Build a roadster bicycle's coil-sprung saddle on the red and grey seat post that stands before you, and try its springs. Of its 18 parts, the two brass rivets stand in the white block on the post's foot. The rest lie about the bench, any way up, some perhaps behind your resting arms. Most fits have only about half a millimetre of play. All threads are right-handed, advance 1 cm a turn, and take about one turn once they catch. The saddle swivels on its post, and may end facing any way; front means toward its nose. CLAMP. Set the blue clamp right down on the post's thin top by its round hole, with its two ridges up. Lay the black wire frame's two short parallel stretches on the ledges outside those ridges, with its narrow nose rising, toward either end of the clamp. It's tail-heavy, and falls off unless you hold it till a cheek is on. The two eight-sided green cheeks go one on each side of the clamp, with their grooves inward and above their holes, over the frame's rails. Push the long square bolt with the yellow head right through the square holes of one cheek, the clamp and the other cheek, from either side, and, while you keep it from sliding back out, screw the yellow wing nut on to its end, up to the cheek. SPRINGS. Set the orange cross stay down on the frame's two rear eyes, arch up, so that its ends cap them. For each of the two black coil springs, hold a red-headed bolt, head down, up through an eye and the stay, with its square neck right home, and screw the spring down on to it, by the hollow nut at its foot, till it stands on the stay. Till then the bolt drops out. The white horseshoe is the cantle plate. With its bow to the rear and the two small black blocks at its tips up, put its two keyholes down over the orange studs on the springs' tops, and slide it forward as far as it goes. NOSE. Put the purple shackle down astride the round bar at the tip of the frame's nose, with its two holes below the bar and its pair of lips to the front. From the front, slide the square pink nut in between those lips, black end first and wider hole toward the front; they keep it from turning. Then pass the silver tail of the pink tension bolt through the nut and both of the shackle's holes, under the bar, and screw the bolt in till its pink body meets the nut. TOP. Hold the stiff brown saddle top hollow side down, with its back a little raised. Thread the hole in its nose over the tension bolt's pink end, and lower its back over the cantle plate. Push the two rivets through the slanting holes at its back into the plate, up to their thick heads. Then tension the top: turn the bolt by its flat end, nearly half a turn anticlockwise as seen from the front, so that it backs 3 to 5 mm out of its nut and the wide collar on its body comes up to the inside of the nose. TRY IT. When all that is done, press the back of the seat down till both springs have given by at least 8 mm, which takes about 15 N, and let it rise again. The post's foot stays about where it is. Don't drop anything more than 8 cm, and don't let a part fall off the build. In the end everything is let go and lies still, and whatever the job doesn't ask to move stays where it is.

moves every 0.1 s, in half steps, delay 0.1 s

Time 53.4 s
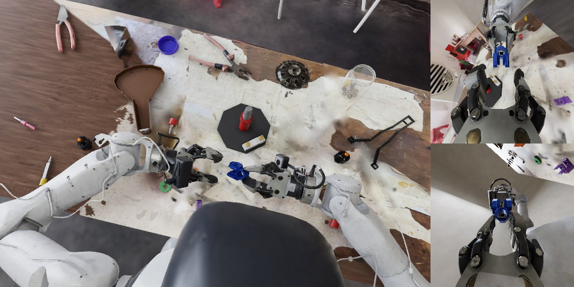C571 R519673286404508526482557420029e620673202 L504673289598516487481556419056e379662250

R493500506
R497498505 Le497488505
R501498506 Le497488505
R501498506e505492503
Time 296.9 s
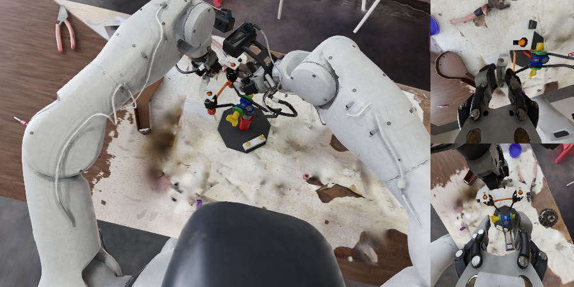C571 R517641341453577544567500574050e581590242 L499660357519597517581495441018e439598284

L500514498
L500508500
Le505492495
Le505492495
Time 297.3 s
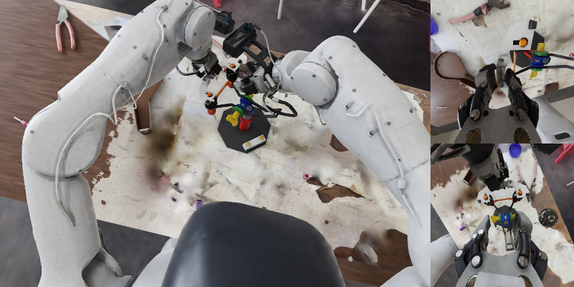C571 R517641341453577544567500574050e581590242 L499661357519597517581494441018e439598284

hold
hold
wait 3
R509498494 L502500498
R516498490 L505500495
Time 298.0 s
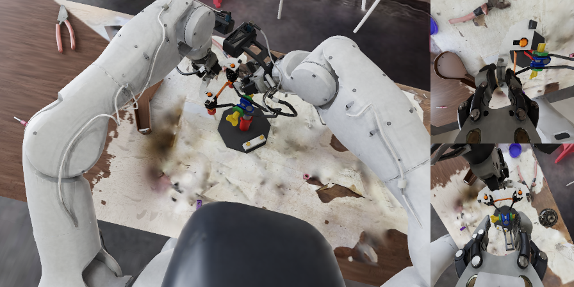C571 R518641340453577543567500574050e582590242 L499661358519597517581495441018e439598284

R520496488 L509500492
R518496488 L509500492
R512496491 L509500494
R511496494 L507500494
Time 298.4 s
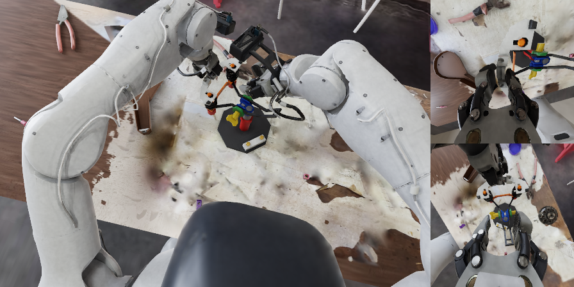C571 R521641338453577543567500574050e584590239 L499661357518597518581495442018e439597283

R509496492 L509500494
R510496492 L509500494498500498490
R509498494 L509500494
R505498497 L509500494e513492495
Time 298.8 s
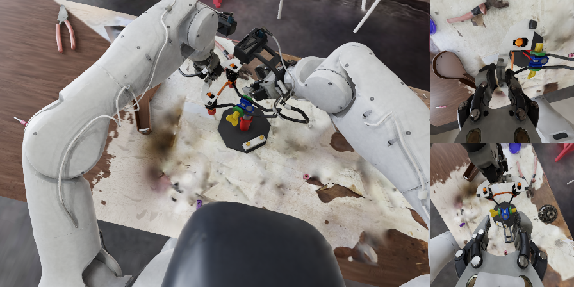C571 R523641337453577543567500574050e586589238 L500661356518597517581495442018e440597283

L511498494e513490493
L505498497
hold
hold
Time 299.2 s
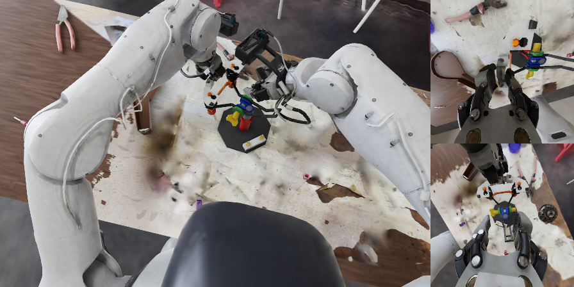C571 R523641336453577543567500574050e587589237 L501661355518597517581495442018e441596283

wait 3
L502500500500500498514
L502500500500500498512
L500500500500500500510
hold
hold
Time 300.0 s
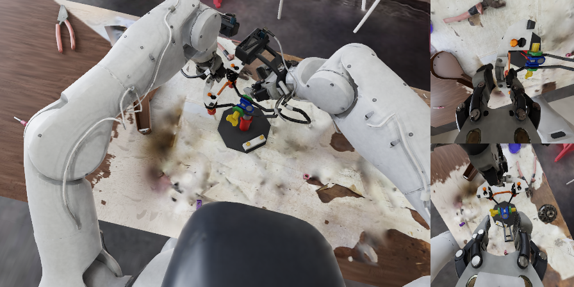C571 R523641336453577544567500574050e586589237 L502661355519597516581494442029e441596282

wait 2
L496480499
L493460495
L495448497
L495446497
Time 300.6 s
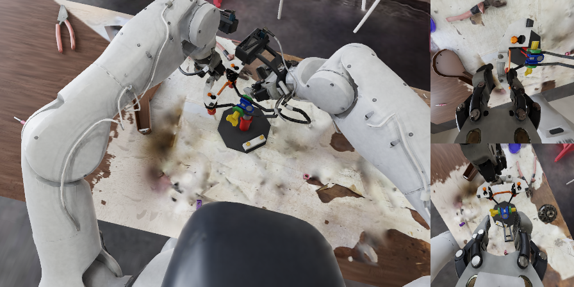C571 R523641336453577544567500574050e586589237 L500657355518597516581494442029e441595282

L498468498
L500486500
hold
hold
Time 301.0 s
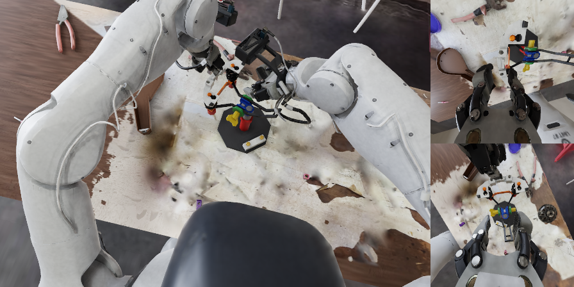C571 R523641336453577544567500574050e586589237 L500651354519597517581494442029e441593280

R490518480497494497489
R479536458496488491489
R472546447496484489493
R482528465497490495500
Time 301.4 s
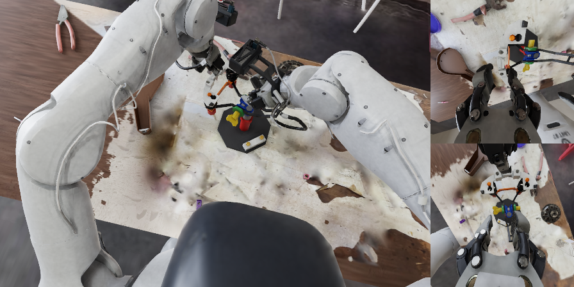C571 R520645331453579540563498578040e587588236 L500651354519597517581494442029e441593280

R483530467497490495500
R479538458498488492500
R472548445496484491500e508504500
R482530465497490495500e507506503
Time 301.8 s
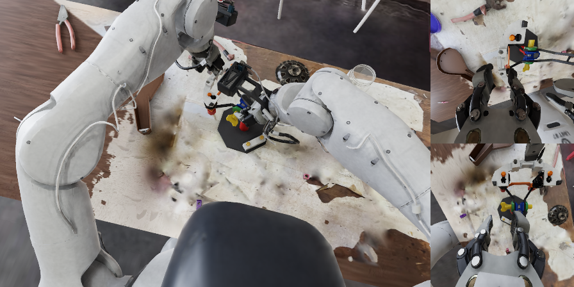C571 R516652323454582535556497583040e587588235 L500651354519597517581494442029e441593280

R480528465497490495500
R478538456496486493500
R472546445496484491500
R480530465496490493500
